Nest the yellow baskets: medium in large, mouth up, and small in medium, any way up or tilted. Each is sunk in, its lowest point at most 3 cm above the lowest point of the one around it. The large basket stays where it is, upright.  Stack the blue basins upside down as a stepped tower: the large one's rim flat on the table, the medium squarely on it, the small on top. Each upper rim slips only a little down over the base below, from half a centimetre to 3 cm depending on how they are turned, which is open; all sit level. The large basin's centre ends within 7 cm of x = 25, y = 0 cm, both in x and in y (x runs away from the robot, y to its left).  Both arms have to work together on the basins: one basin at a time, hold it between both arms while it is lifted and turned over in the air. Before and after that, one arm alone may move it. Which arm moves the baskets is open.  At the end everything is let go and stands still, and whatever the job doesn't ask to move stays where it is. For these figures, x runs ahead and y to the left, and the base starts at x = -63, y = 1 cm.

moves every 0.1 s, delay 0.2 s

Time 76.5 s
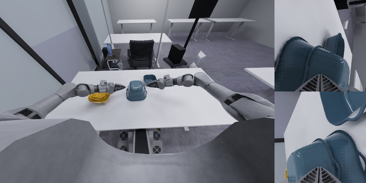C551 R526636381425555537551583480000e603576276 L465637376578540549537408515000e388556264 E500551

R543493521510512474540 L489497470525514514500
R543496526511513469526 L493500469529515516500
R540496529510512468515 L497502466530516517500
R536493531509512469506 L497502466530516517500e494491471
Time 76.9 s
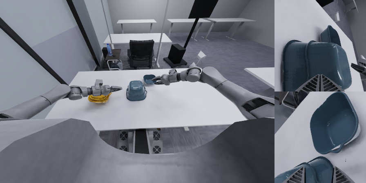C551 R544633390457571556576561480053e610574269 L461632366579538548554420474000e383549255 E500551

R524499530507509476500e479511516 L497501466531516516500e496496471
R513503529506506483500 L500505461530516515500
R504515523503504490500 L500503463530516516500
R497518519502503496500 L499500466531515516500
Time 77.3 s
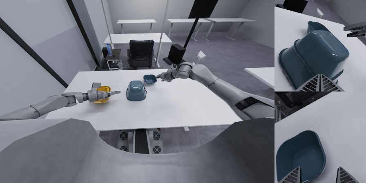C551 R557636401494575566592530474058e606577272 L460630353581537546559458431000e380545245 E500551

R496515513 L498499466531515516500e501509470
R495510509 L496499468531514516500e503514467
R497504505 L498502465530513514500
R498500502 L497498468532513514500
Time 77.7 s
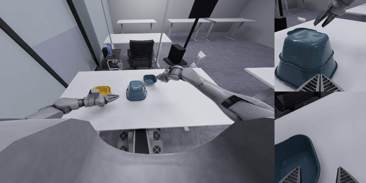C551 R556643406499574567592527472058e600579275 L461630338582538544543510410000e380546236 E500551

R499498502 L496495470533513515500
R500499502e504496502 L497495470532513515500
Re504496502 L497495469532513514500
R502497502 L497495469532513514500
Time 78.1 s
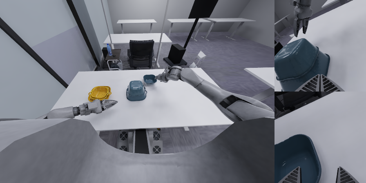C551 R555643406498574567592527472058e599579276 L460631323582537544516559421000e383550226 E500551

L498494470532513514500
L499494469533513514500e532534453
L501492471532512513500e536533456
L502493471531512513500e532522459
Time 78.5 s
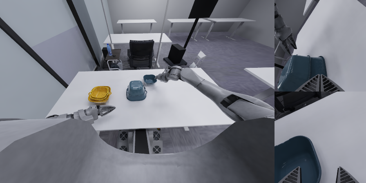C551 R556642407499574568592528472058e600579276 L458633311581537545486587452000e388557213 E500551

L501494475525509511500e519506469
L500495478521508509500e506492477
L500496485512505505500e501490486
Re504496502 L501495494503501500500
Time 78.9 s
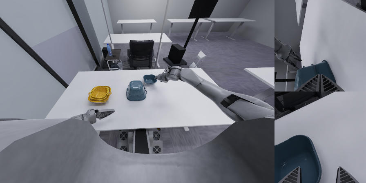C551 R556643407499574567592528472058e600579276 L458633303581535546469594483000e394562204 E500551

Re504496502 L500497498
R502496503 L500497499
L500498500
L500498500
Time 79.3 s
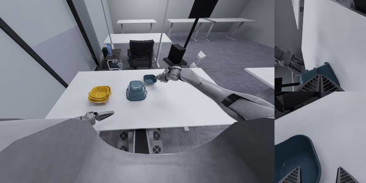C551 R556643407499574567592528471058e601578277 L458633302582534546468594486000e395560201 E500551

L500498500
hold
hold
hold
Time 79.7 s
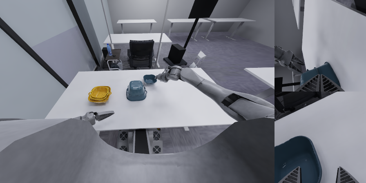C551 R556642407499574568592528472058e601578277 L458633302582534546469594486000e395560201 E500551

hold
R499504503
R498509506500499501500
R497515510
R497520512499499499500
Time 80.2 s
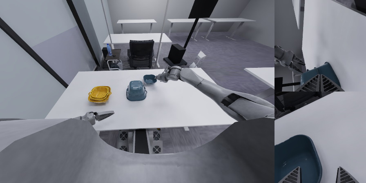C551 R555644408497574567592529472058e600578278 L458632302582534546469594486000e395560201 E500551

R495521511
R495519511
R496515507
R497509505
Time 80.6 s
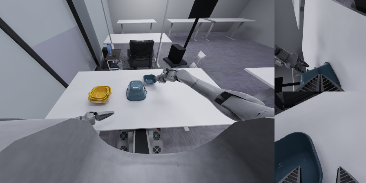C551 R553653412497575567592528473058e596579280 L458632302582534546469594486000e395560201 E500551

R499504503501500500460
R500501502501500500460
R502501500500500500460
R502502499500500500484
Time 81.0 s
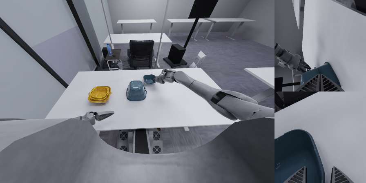C551 R552654413497574567592529473015e594579281 L458632302582534546469594486000e395560201 E500551

R502502499500500499495
R502503499500500499495
R502502499500500499495
R501496499
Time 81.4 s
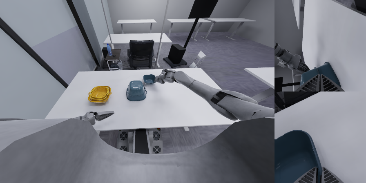C551 R553654414497574567592528473005e594579281 L458632302582534547469594486000e395560201 E500551

R500489499
R499480500
R499473501
R499473502
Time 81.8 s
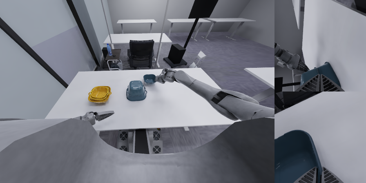C551 R553651413497574567592528473005e595579282 L458632302582534547469594486000e395560201 E500551

R499476502
R499485501
R499492501
R499496501
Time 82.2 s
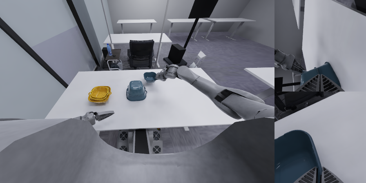C551 R553643413497574567592528473005e596577282 L458632302582534547469594486000e395560201 E500551

R499497501
R499497501
R499497501
R499498501
hold
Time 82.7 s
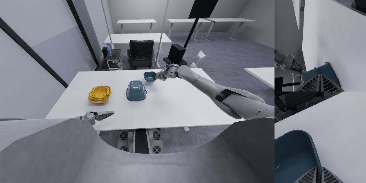C551 R553643413497574567592528473005e597577282 L458632302582534547469594486000e395560201 E500551

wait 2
R502499494
R505500487
R512504471499501500495
R517506460
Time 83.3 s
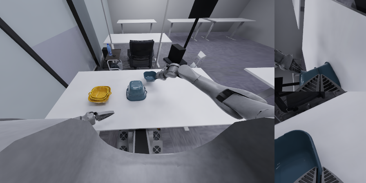C551 R553642411497574568592528474005e600577279 L458632302582534547469594486000e395560201 E500551

R522508449500502500495
R525509441
R522512435
R518512433499501499495
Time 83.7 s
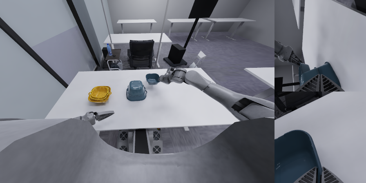C551 R560641394497573569592529473005e610575265 L458632302582534547469594486000e395560201 E500551

R512512432
R507512431499502500495
R499511432e514482454
R493511434499501499495e507488457
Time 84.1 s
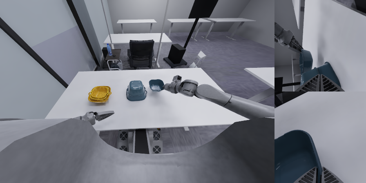C551 R565642370498572569591530471005e622568246 L458632302582534547469594486000e395560201 E500551

R481517431497502500495
R474512437
R464507445
R459505450500502501495e470531457
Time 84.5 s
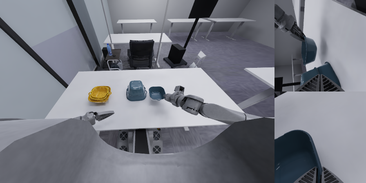C551 R559645346501572569591528470005e622566230 L458632302582534547469594486000e395560201 E500551

R453503457e422554419
R447508454498502502495
R446512450496503502495e401526420
R445510453497503503495e419507441
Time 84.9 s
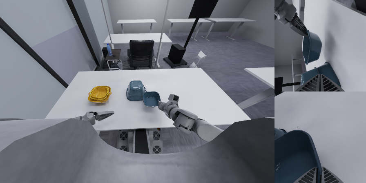C551 R543645330501570571591528470005e605576211 L458632302582534547469594486000e395560201 E500551

R455511465498502503495
R468513475
R482513487e468493480
R492514493e468492480
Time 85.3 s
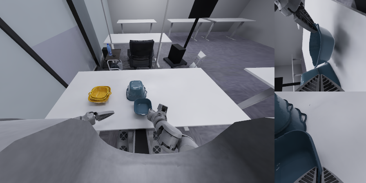C551 R524649316501572569590529468004e581580191 L458632302582534547469594486000e395560201 E500551

R496514491
R499510494
R501505498500501499528e487496493
R501502500500501499528e487496493
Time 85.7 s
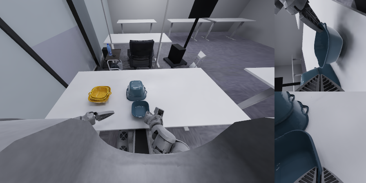C551 R522653314501572569590530468004e573579187 L458632302582534547469594486000e395560201 E500551

R499502497499501500520
R500501498
R501501498
R501502498
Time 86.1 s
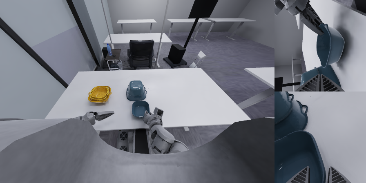C551 R522653315502572569590529467030e570578185 L458632302582534547469594486000e395560201 E500551

hold
R501495497
R502490495
R503481492501498500500e492484483
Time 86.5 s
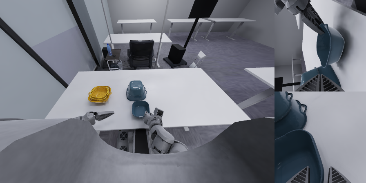C551 R522653314503572569590529466030e569577184 L458632302582534547469594486000e395560201 E500551

R504476488501496499500e491479478
R505477485500490496485
R506478489502483492485
R505484495504474488477e543491501
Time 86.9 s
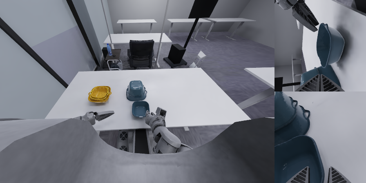C551 R525644311500571571592527473023e572572180 L458632302582534547469594486000e395560201 E500551

R504490497506467486485e554492511
R505495498508465484500
R505497498509464482500
R505499499512465482500
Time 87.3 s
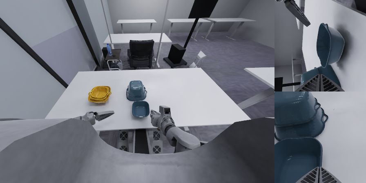C551 R527638311482565574598510515000e592567184 L458632302582534547469594486000e395560201 E500551

R504500498513465483500
R503504496514466484500
R503505496516466484500
R503508495517467484500
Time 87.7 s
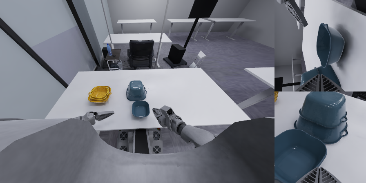C551 R531637314462557573579478558000e617555197 L458632302582534547469594486000e395560201 E500551

R503511493518468485500e515480518
R504513495520470486500e506495510
R507512499522472487500
R507511503525473487500
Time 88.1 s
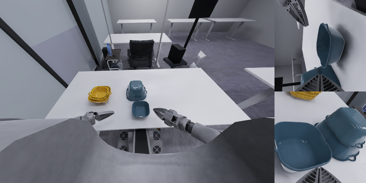C551 R533640313441547566538445574000e627546208 L458632302582534547469594486000e395560201 E500551

R507511505527473488500e499520516
R508510510529474488500e491532508
R509508516530477490500
R508506517528481492500
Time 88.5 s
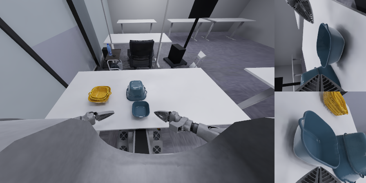C551 R535646311424537554498416555000e628551215 L458632302582534547469594486000e395560201 E500551

R508504518525484493500
R506502514518489496500e488525508
R504500512512493498500e490519505
R501499507506498499500
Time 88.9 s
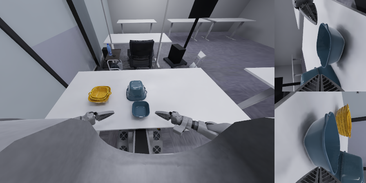C551 R538650314415528545479404521000e624561219 L458632302582534547469594486000e395560201 E500551

R500498504
R500499502
hold
hold
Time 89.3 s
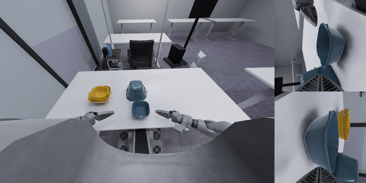C551 R538650315414527544478404515000e622565219 L458632302582534547469594486000e395560201 E500551

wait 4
L505505503
L510510506
L519521513e495505516
L527531519e496510522
L527532522
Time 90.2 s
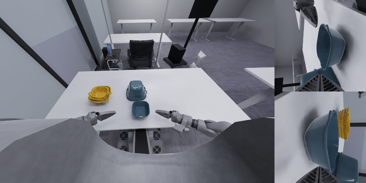C551 R538650316415527545478404515000e622565219 L464636303582533546470594486000e396563204 E500551

L527530524
L520523520
L512515516
L505509508
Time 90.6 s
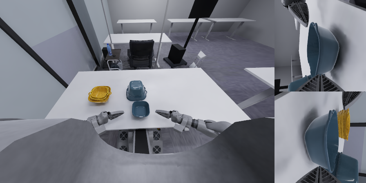C551 R538650316415527545478404515000e622565219 L475648310582533546470594486000e397569211 E500551

L501504504
L499503501
L499503501e497498503
L499502501
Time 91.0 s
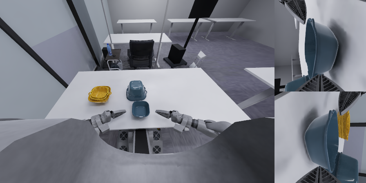C551 R538650316415527545478404515000e622565219 L476650312582533547470594486000e398572213 E500551

hold
hold
hold
hold
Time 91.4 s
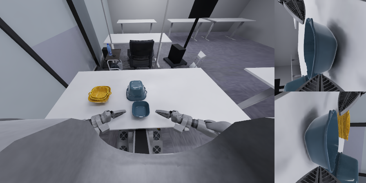C551 R538650316415527545478404515000e621565219 L476650312582534547469594486000e398572214 E500551

R496502502 L504503502
R493504504 L508505503
R485509506 L515509508501501501500
R480513508 L521513511
R477511510 L523512513
R477509510 L523511512
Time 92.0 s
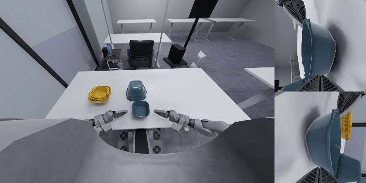C551 R533654318415527545477404515000e619569220 L482654314582534546468594486000e400574216 E500551

R481506506 L518507508
R485503503 L513503505
R490502500 L509502502
R493500499 L507500501
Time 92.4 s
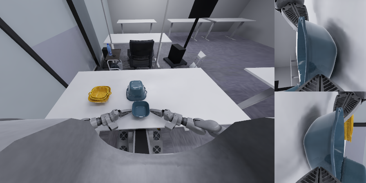C551 R525657321415527545478404515000e614575221 L489657317582534546469594486000e403579218 E500551

R496500498 L504500501
R496500496 L504500499
R496500496 L504500498
R496500496 L504500498
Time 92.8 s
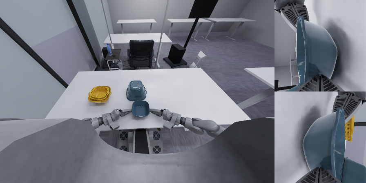C551 R525657322415527545477404515000e614576221 L490657318581534547468594486000e404579218 E500551

R496500496 L504500498
R496500495 L504500497
R496500495 L504500497
R497500495 L504500497
R497500495 L504500497
R496500495 L504500497
R496500495 L504500497
R497500495 L504500497
R497500495 L504500497
R496493495498499501500 L505493497499501500500
R495486495497499501500 L505485497498501500500
R494472493495499502500 L506470495496502498500
R495463491493498502500 L507461493494503498500
R495460487491496503500 L507457492492503497500
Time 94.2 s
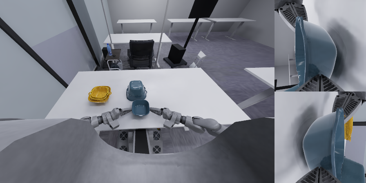C551 R524650324415528545478404517000e617572222 L490652319581536546468593484000e403578216 E500551

R494460485489496503500 L506456491491504497500e482483503
R494464485486495504500 L505459491489505497500e473477512
R493468482484494504500 L503465492487505497500
R494469485483494505500e506491510 L504468492485505496500
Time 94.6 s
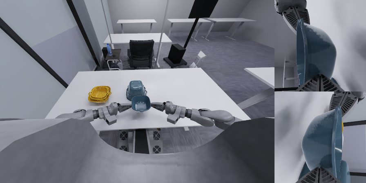C551 R525634324413531540481407530000e624562224 L490634318584539538471591471000e398573217 E500551

R494470485481494507500e502499510 L503470494483505495500
R494469487480495509500 L502471495481505494500
R494467491480494510500 L502473495480505493500
R494468492480495510500e500504520 L501475496480504493500
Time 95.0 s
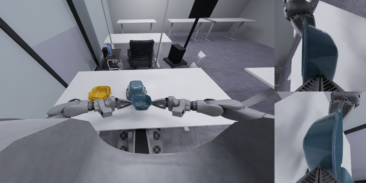C551 R525623321410533527485417554000e628558230 L491620317589539524477583449000e388562228 E500551

R494464499481496510500e496510516 L502475498480503493500
R493466499479497511500 L501478498479503493500
R493465502480498511500 L502477499479502493500
R494464507480500511500e494511510 L502477502478501493500
